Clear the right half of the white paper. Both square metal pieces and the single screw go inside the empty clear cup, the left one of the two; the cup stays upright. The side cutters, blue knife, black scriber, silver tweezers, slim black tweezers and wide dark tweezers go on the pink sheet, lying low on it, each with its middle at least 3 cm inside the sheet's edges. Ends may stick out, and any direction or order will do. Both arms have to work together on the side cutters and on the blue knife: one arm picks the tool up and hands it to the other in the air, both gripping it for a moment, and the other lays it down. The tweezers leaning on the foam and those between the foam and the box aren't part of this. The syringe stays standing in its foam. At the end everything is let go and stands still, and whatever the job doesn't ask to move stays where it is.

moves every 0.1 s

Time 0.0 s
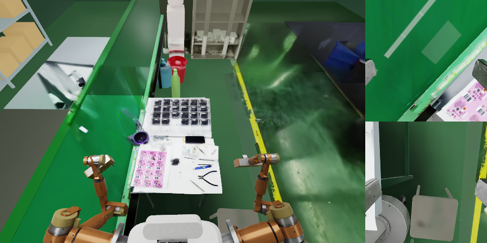C551 R599778378498595531600501504084e612779311 L371780372498597524573485566083e390780312

R493500497500496500500
R486502494500491500500
R471503489501482499500
R458504484502474499500
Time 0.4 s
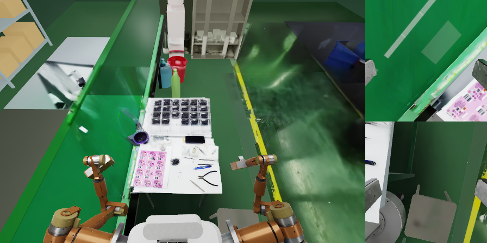C551 R590778375493594532597500523084e611780310 L371780372498597524573485566083e390780312

R450504480502469500460
R445504477502467500460
R443505477502466500466e497503495
R442505477502465501483e497502499
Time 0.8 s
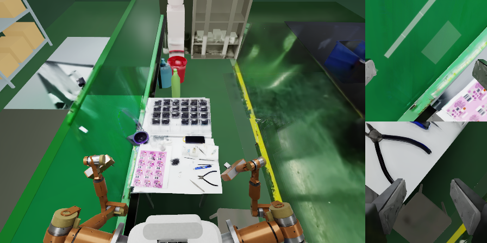C551 R567779365477594527574498567036e608782307 L371780372498597524573485566083e390780312

R448504479502469501493
R452503480502471501500
R468502486501480501500
R481502492500489500500
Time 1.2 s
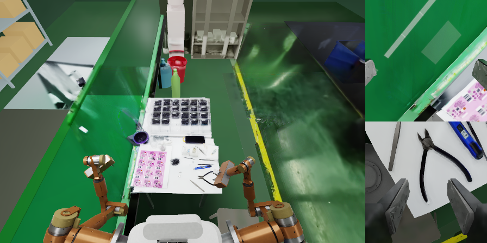C551 R550780358468593520547497588032e605782308 L371780372498597524573485566083e390780312

R491502496500494500500
R497501499
hold
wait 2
R500507499
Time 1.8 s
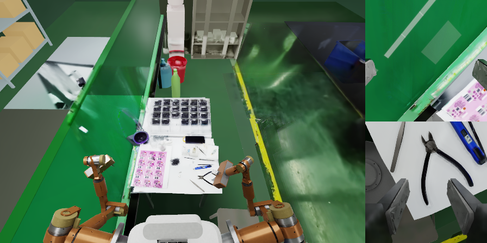C551 R548781358467593519543497590032e605782307 L371780372498597524573485566083e390780312

R499513499
R499527498
R498540498
R499545497
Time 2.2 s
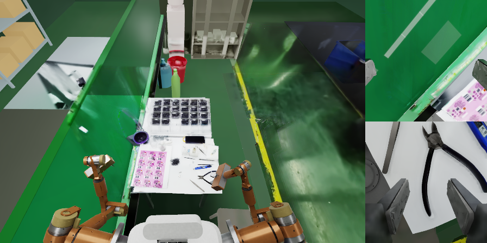C551 R547793358466592519543497590032e608785298 L371780372498597524573485566083e390780312

R499545496
R500532497
R501519498
R500511499
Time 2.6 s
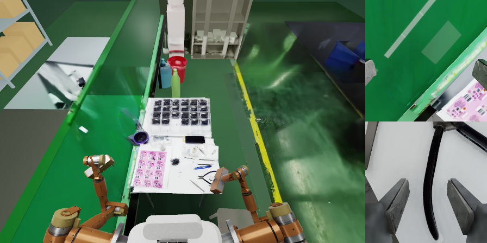C551 R547804357467592519543497590032e611786288 L371780372498597524573485566083e390780312

R500506499
R500504499
R500504500
R500504500
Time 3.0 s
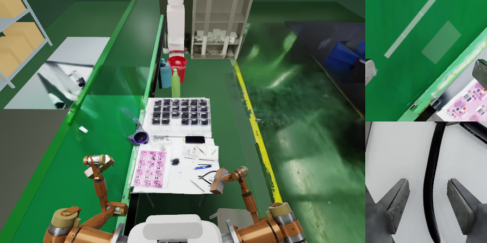C551 R547806357467592519543497590032e612786287 L371780372498597524573485566083e390780312

R500504499
R500502499500500500468
R500501500500500500468
R500501500500500500488
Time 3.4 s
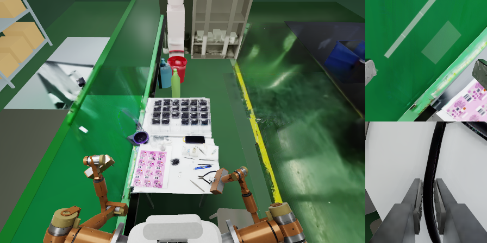C551 R547807357467592519543497590008e612786286 L371780372498597524573485566083e390780312

R500501500500500500493
R500500499500500500493
R500500500500500500493
Re504499503
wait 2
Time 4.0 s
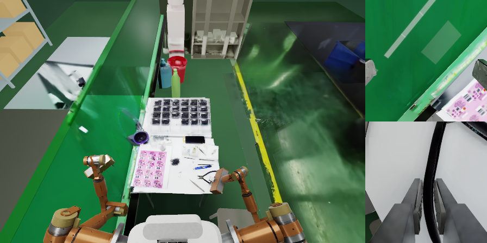C551 R547807357467592519543497590008e613786287 L371780372498597524573485566083e390780312

hold
hold
R500491500 L509499500500505501462
R500482500 L518499500500510501462
R493464502 L537498500501521502482
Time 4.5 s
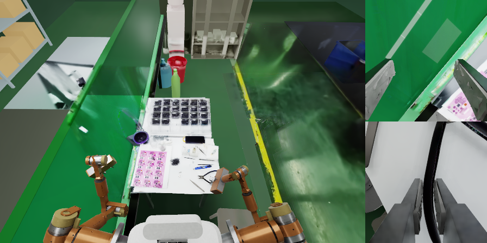C551 R547802356468593518543497590008e610786291 L377780372499597525581486557049e391780311

R487448503500499500493 L555496500501530503500e501501495
R465453508500495501493 L565496500502535503500e499500497
R446466512500494501493 L565496500503537504500
R436483514500493501493 L568496500503537503500
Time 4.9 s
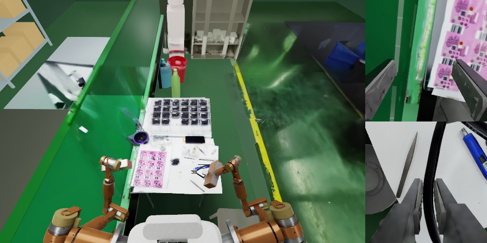C551 R534786359466593516539498592008e597783309 L400778372506596526598490515046e393780310

R433496515499492501493 L568495500503536503500
R436501513499493500493 L569495500504537502500e498493514
R439501512500493500493 L569495500504538501500e492491519
R457501508499495500493 L567495500504537501500
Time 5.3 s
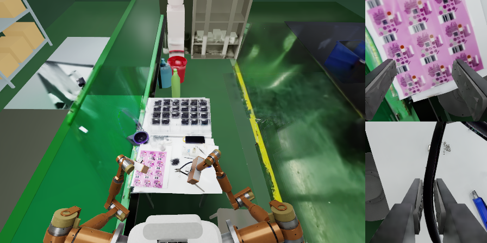C551 R505786364464593511528500596008e579777319 L433776373519595523588494453046e395777317

R475500506499497500493e492491516 L565495501505536501500
R488499502e503494512 L568495500505537500500e502483528
R497499501 L568494500504537499500e499479533
L562495501504536499500
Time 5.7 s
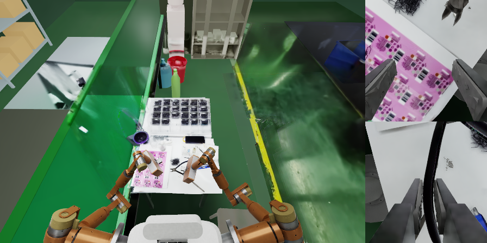C551 R500785365464593510526500597008e577775323 L463774373531594515549498413046e397770328

L560495500503533498500
Re508498506 L543496500502523498500e503479526
Re510498507 L528496500502514499500e494481523
L510499502501506500500
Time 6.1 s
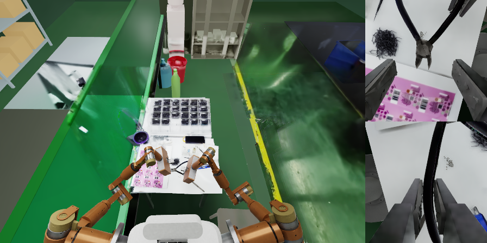C551 R500786365464593510526500597008e578775324 L479773373537593508520500402046e399762337

L502499501
hold
hold
L502507500
L505514501
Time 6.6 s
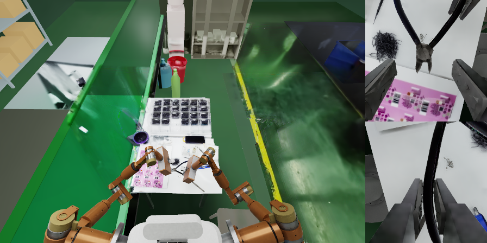C551 R500786365464593510526500597008e578775324 L480774374537593507519500402046e398762337

L509526502500501500500e489501500
L512534502e487502500
L508528503
L506518502
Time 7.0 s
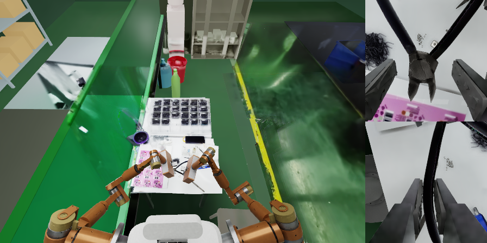C551 R500786365464593510526500597008e579775324 L484786374536593507518500402046e395764336

L503509500500501500460
L500503500500501500460e495497504
L500500500500500500473e496496505
L500500500500499500475
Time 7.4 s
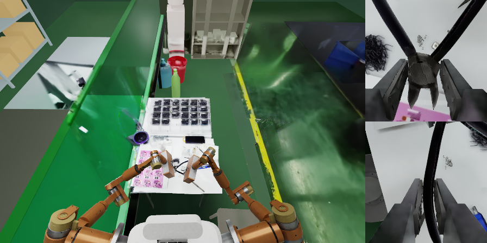C551 R501786366464593510526500597008e579775325 L485788375537593507517500401025e394763336

L500500500500499500475
L500500500499499500475
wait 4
R500500500500500500518
R500500500500500500518
R506493499500500500507
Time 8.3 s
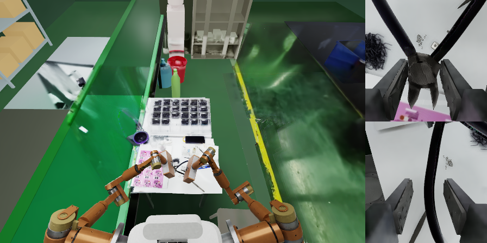C551 R501785365464593510527500596026e579774325 L485788375537593506519499402025e394763336

R511486497
R512484497
R512484497e509495510
R507491498e508496508
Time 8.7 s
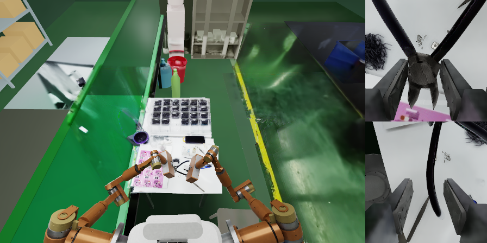C551 R505779364464593510527500596026e581773327 L485788375537593506518500402025e394763336

R502497500
hold
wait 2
L494501503500501500490
L487502507
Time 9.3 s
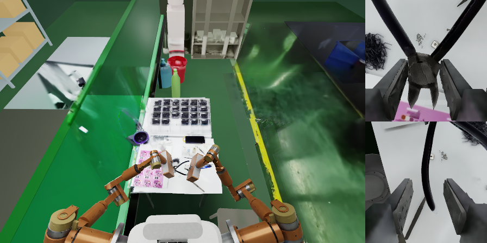C551 R506778365464593510527500596026e581772328 L483788375537593506517500401025e392763336

L472505515500501500490
L459508521500502500490e463497505
L451509524500502501490e459496504
L447509526500503501490
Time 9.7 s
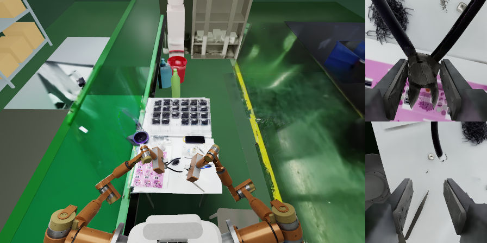C551 R506778365464593510527500596026e581772328 L466791384537593505513500401025e378762337

L445510528500503500490
L447510527500502500490
L459522521
L470534515500501500490
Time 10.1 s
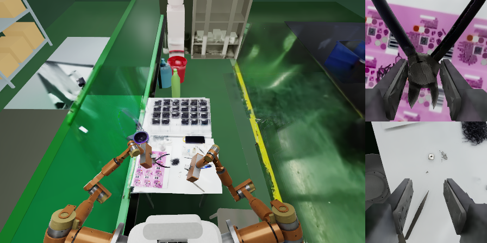C551 R506778365464593510527500596026e581772328 L446798394537593505510501401025e365761335

L484530506
L497520500e503509491
L500512500e505507493
L500506500
